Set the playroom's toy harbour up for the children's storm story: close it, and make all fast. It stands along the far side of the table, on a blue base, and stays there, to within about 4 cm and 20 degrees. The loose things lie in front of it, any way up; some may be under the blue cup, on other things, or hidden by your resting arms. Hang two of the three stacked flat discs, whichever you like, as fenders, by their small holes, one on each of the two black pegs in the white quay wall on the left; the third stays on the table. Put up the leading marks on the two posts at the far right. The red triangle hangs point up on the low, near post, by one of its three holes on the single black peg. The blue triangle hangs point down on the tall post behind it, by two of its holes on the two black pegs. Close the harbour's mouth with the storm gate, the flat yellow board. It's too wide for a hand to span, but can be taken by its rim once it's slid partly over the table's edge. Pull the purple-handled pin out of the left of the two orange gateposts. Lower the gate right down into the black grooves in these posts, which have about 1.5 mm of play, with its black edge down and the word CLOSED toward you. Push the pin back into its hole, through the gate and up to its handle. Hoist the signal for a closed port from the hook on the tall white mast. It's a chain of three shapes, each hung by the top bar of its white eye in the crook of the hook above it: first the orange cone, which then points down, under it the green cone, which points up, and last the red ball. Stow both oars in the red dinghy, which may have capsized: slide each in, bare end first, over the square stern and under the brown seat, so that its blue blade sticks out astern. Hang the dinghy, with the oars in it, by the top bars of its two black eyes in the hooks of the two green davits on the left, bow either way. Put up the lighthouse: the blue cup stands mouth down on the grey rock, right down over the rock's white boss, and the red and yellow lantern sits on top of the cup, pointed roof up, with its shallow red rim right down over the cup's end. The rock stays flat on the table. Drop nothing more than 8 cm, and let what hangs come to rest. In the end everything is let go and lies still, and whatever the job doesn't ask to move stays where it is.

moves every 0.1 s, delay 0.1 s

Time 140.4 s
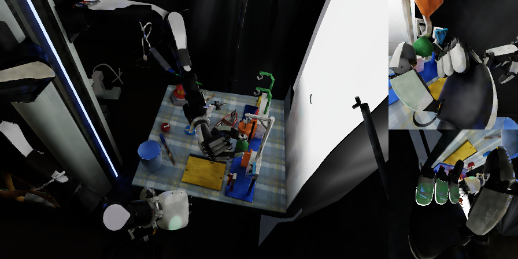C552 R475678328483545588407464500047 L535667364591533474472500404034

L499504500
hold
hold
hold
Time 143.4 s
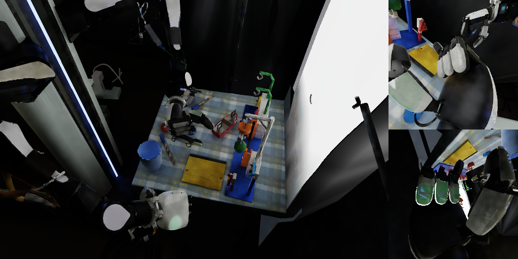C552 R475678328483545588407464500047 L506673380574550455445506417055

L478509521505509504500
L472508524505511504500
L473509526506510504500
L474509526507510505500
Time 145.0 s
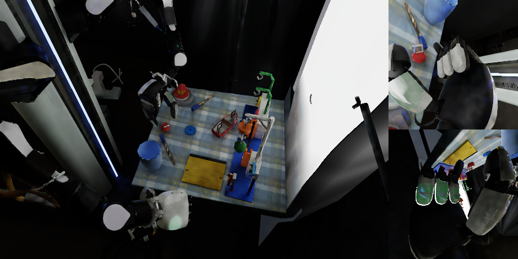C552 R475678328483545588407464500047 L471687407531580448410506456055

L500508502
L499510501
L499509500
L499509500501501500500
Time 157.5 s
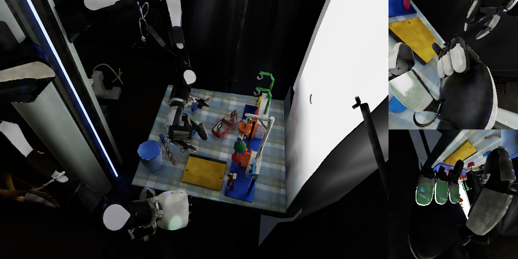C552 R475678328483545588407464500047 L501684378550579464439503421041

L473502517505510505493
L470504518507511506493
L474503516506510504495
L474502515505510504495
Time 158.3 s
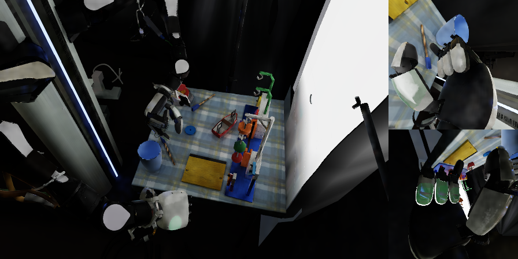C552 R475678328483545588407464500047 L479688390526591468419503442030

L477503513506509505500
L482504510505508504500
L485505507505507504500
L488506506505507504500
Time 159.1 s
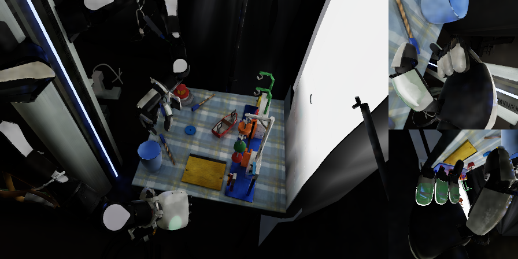C552 R475678328483545588407464500047 L468691396513596475410500456030

L499509500
L499508500
L499509500
L500506500
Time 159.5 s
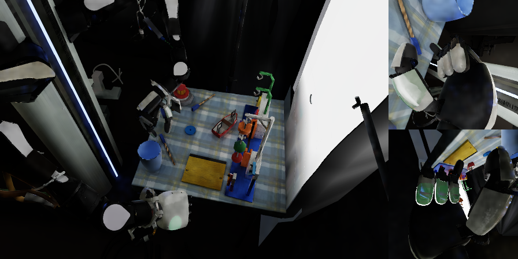C552 R475678328483545588407464500047 L468695396512596475410501457030

L500503500
hold
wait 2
L500507500
L500513500
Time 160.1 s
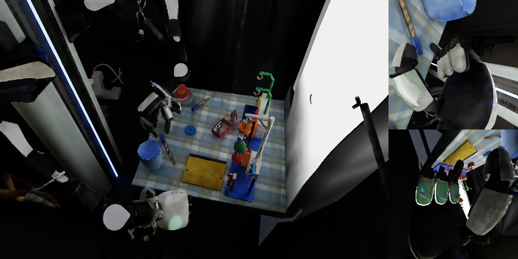C552 R475678328483545588407464500047 L468696396513596475410501457030

L501515501500501500500
L500513500
L500510500
L499508500
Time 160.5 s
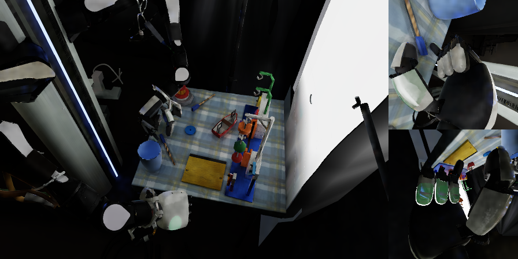C552 R475678328483545588407464500047 L469701396513596475409501458030

L500508500
L500508500
L500508499
L499505499
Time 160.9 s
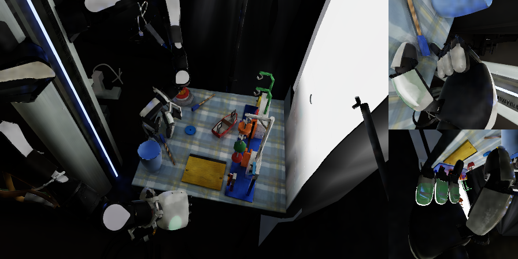C552 R475678328483545588407464500047 L469703396513596475409501458030

L499503499
L499503499500500500473
L499503499500500500473
L498502500501500501484
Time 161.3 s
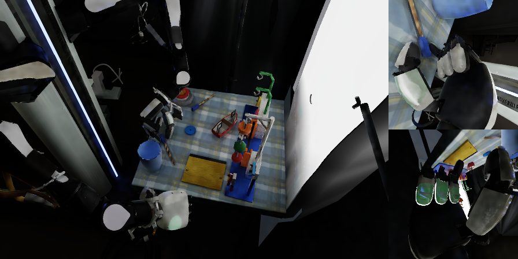C552 R475678328483545588407464500047 L469704396513596474410501457009

hold
hold
hold
hold
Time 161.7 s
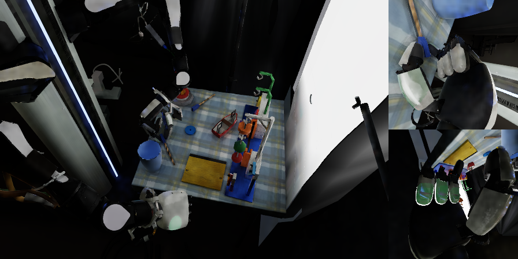C552 R475678328483545588407464500047 L469704395512596475410500457009

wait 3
L499489500
L499477500
L503476497500494500496
L510481493500487500496
L514487491501482501496
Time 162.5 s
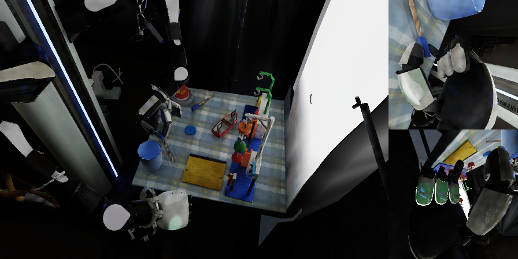C552 R475678328483545588407464500047 L469698395512597479413500451009

L516489489502481501496
L518491488502480501496
L519492487501480501496
L520494490501480501496
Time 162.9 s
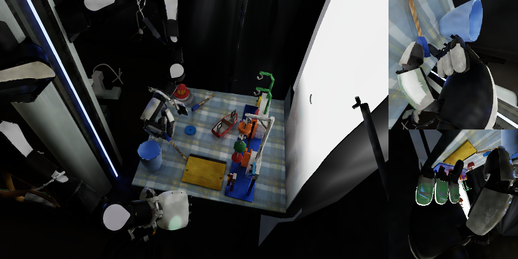C552 R475678328483545588407464500047 L474696392514598485427501432009

L521494493501480502496
L522495498502480503496
L523495501502480503496
L524495503501480503496
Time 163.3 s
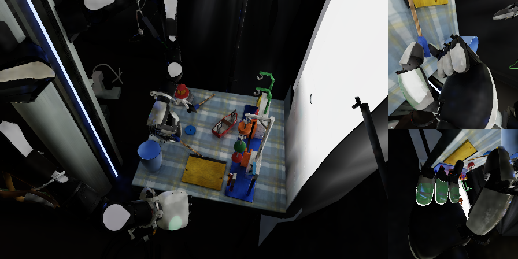C552 R475678328483545588407464500047 L484695391513599494451501413009

L524495504501480503496
L523495503501480504496
L522494500501480504496
L517493495500480504496
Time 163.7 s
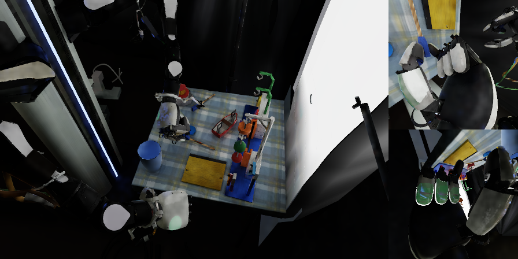C552 R475678328483545588407464500047 L492694392507600498477500403009

L515492490500480502496
L508492485499480503496
L503492482499481504496
L499490480499481503496
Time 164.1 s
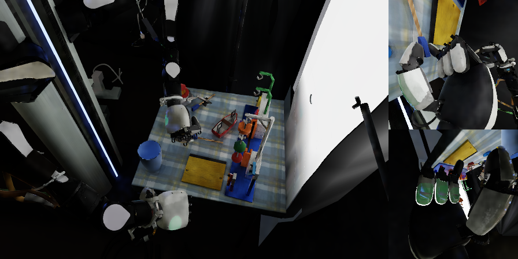C552 R475678328483545588407464500047 L497692389504600500501500400009

L496489480499481503496
L493488483498481503496
L492488486498481503496
L493488489499482502496
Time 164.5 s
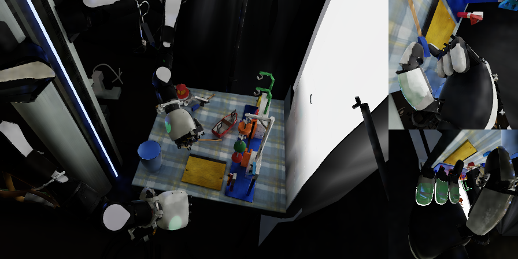C552 R475678328483545588407464500047 L496688384499600498529498404009

L494488490499481502496
L495489492499481503496
L497489493499481502496
L504491497500481501496
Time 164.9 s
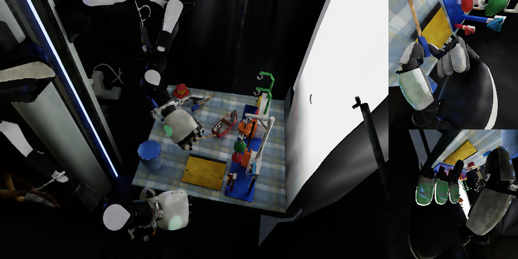C552 R475678328483545588407464500047 L494684381495600494556498417009

L511492501500481500496
L514496503500485500496
L514498504500490500496
L511499504501493500496
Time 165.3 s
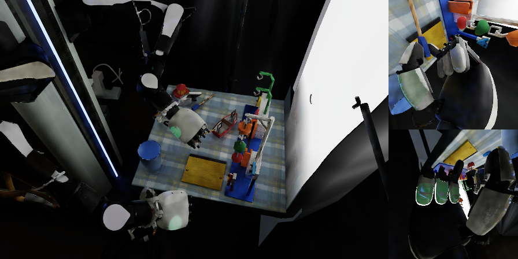C552 R475678328483545588407464500047 L499682381496600493571498430009

L508499503501495500496
L505500503
L504502504
L505503505
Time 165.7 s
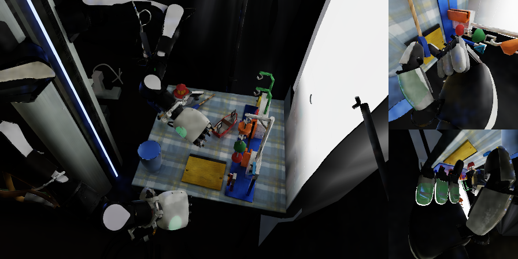C552 R475678328483545588407464500047 L501682382496600493574498433009

L506504506
L506504507
L504502506
L503500503
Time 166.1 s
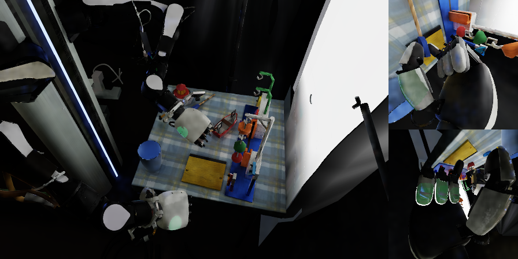C552 R475678328483545588407464500047 L502684383496600493574498433009

L502499502
L501499502
L501499502
L502499502
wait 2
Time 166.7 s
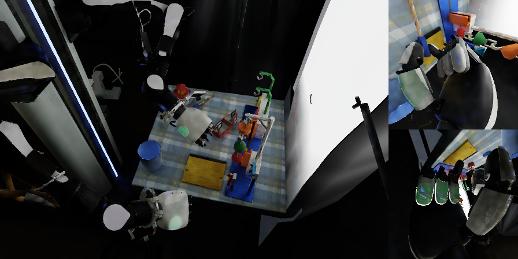C552 R475678328483545588407464500047 L502684384496600493574498433009

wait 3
L500504505499503501496
L501507510498506502496
L503509516498506503496
L504509518498505503496
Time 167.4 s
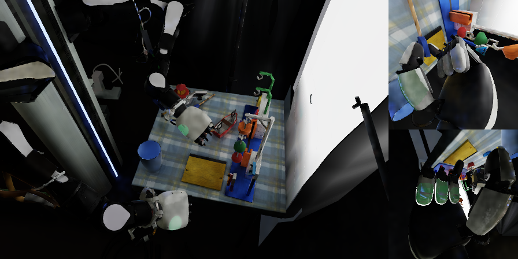C552 R475678328483545588407464500047 L502686386493599491570499428009

L507507515498503501496
L509507512
L510508510501500499496
L510508509
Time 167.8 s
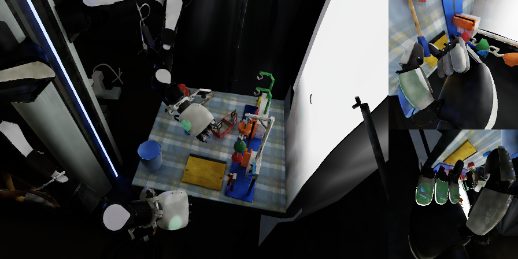C552 R475678328483545588407464500047 L505689391492599490567498426009

L510508508503500497496
L510508508504500496496
L509508508504500496496
L509508508503499496496
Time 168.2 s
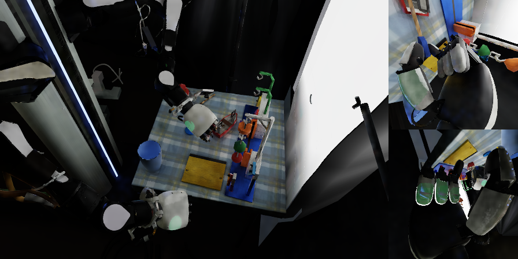C552 R475678328483545588407464500047 L508691394496600494567498426009

L508507507503499496496
L507506506503500497496
L505504504
L503502502
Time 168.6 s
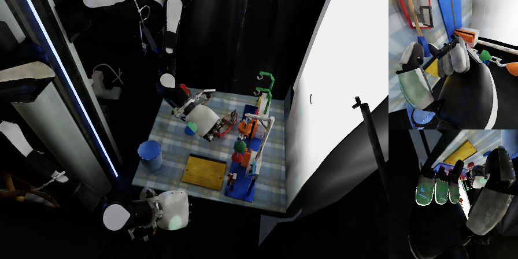C552 R475678328483545588407464500047 L511693396500600497568498427009

L503502503501500498496
L504503504502500498496
L505504505502500498496
L505504504
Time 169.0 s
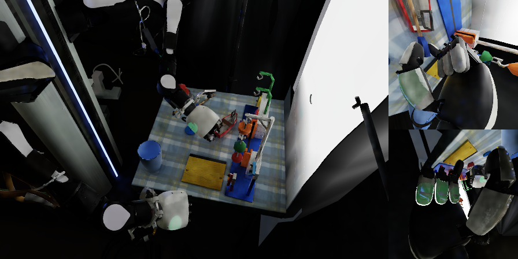C552 R475678328483545588407464500047 L512694397502600499567498426009

L503502502
hold
hold
hold
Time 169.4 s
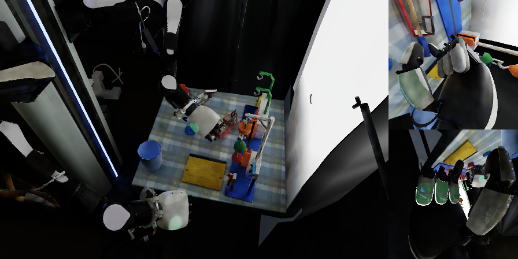C552 R475678328483545588407464500047 L513695398503600500567498426009

L500500500501500499514
L500500500501500499513
L500500499500500500509
L500501499500500500505
hold
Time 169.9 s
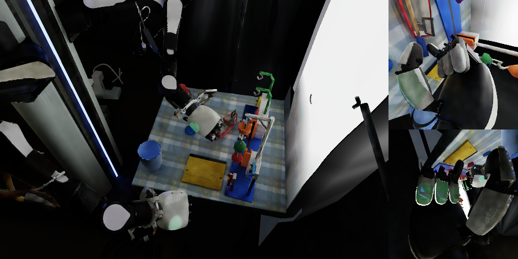C552 R475678328483545588407464500047 L514695399503600500568498426011

hold
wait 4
L500488500
L500477501
L496475504496500500505
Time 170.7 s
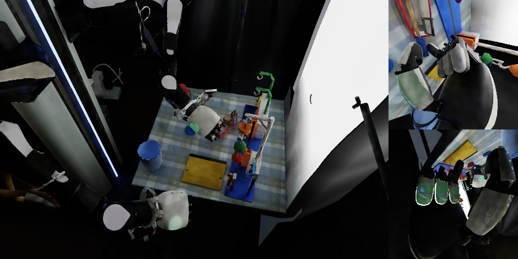C552 R475678328483545588407464500047 L513693398502600502567500426011

L494478510493501500505
L495491525494501502507
L497501538495500504507
L500505541497499504506
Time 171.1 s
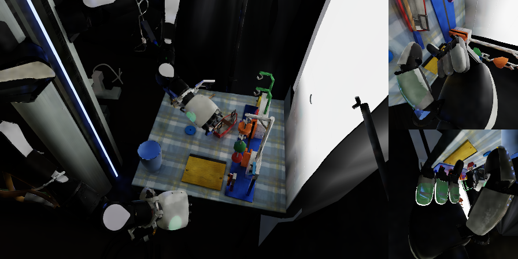C552 R475678328483545588407464500047 L511687402501600492566493425012

L497504543498497503508
L493502541498498503507
L490501538499499504506
L489501539499498504507
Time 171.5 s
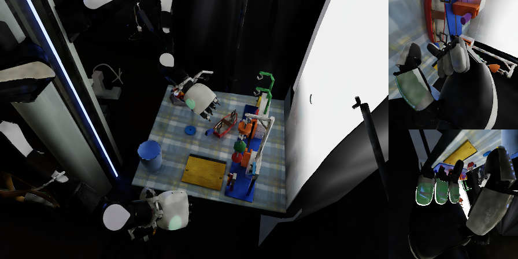C552 R475678328483545588407464500047 L507690417494599488568495427016

L488500539499497504507
L487500537500498504506
L490500532500498503505
L492501526500499503505
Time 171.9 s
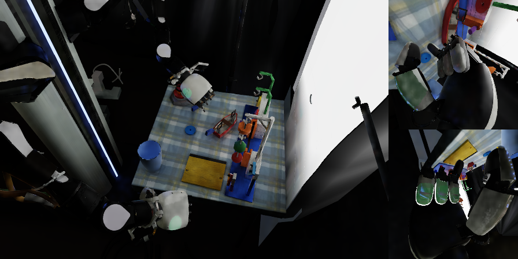C552 R475678328483545588407464500048 L502690429488598485570497429018

L494502522500499503500
L495501518
L498500511
L499503506
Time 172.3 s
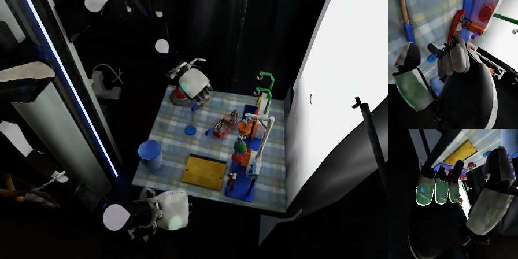C552 R475678328483545588407464500048 L500691435485598484571499430019

L500506502
L500508501
L500508500
L500508500
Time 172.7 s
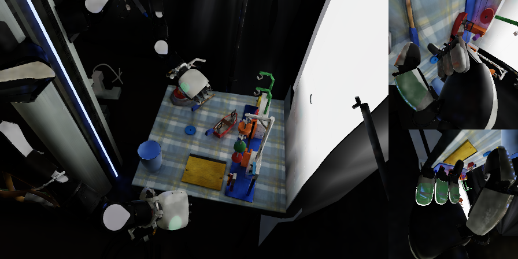C552 R475678328483545588407464500048 L499694436485598485571499429019

L499508500
L500505500
hold
hold
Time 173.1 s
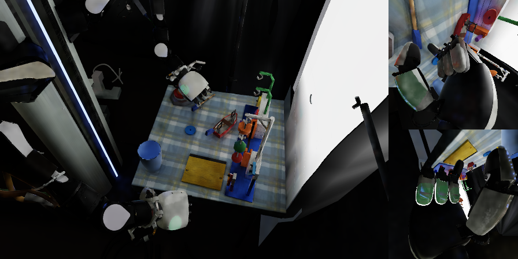C552 R475678328483545588407464500048 L499696436485598485571500429019

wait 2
L500507499
L500512499
L499514498
L499512498
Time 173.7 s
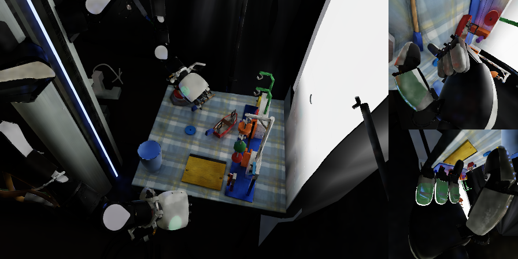C552 R475678328483545588407464500048 L499698436486598485571499430019

L499510498
L500509499
L500508499
L500508500
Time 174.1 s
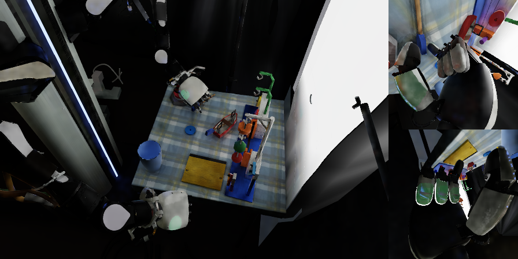C552 R475678328483545588407464500048 L499702435485598485571499429019

L500507500
L500505500
L500503500
L500503500500500500479
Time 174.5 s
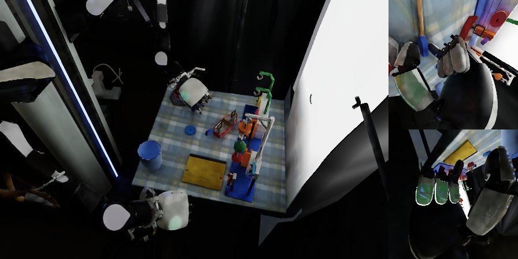C552 R475678328483545588407464500048 L499703435486598484571499429019

L499503500500500501479
L500503500500500501488
hold
hold
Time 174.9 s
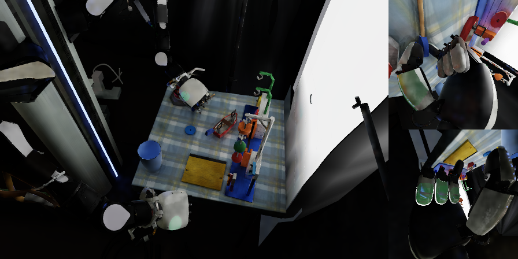C552 R475678328483545588407464500048 L499704435486598484571499429009

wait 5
L500489500
L500477500
L503471487499499502496
L507471474498498503496
L506477463495498505496
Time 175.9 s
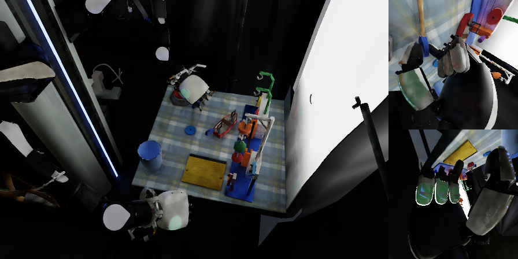C552 R475678328483545588407464500048 L501696432485598486571501430009

L504482459494500506496
L504484460495500505496
L503489472497500503496
L503489472497500504496
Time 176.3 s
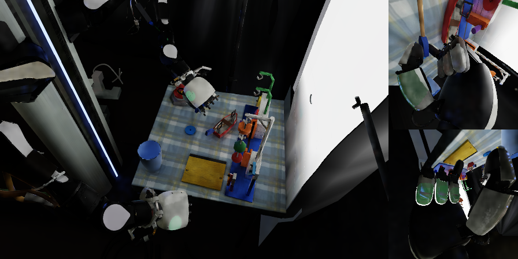C552 R475678328483545588407464500048 L503690420479596481571502430009

L505488468498500504496
L508484462497500504496
L504488471497500503496
L503489471497500504496
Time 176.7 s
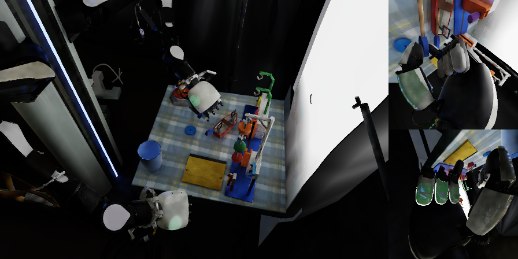C552 R475678328483545588407464500048 L505686410475595480571504430009

L505487469498501505496
L508484464498500505496
L505487471498500503496
L503490471498500504496
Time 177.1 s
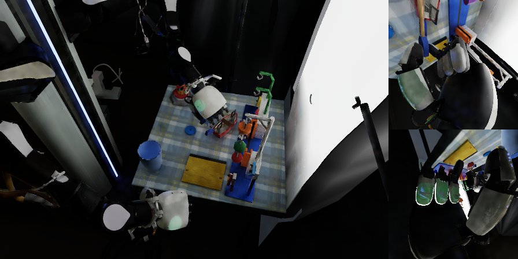C552 R475678328483545588407464500048 L508682399470593478571507430009

L503490467498500506496
L506488462498500507496
L504490470498501505496
L498497473498499507496
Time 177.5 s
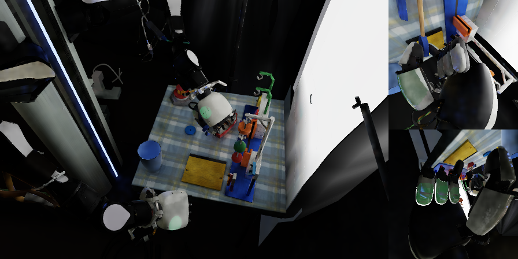C552 R475678328483545588407464500048 L510678388463590476570511430009

L493503475498498509496
L494505477498498509496
L494504480498499507496
L495505486499499507496
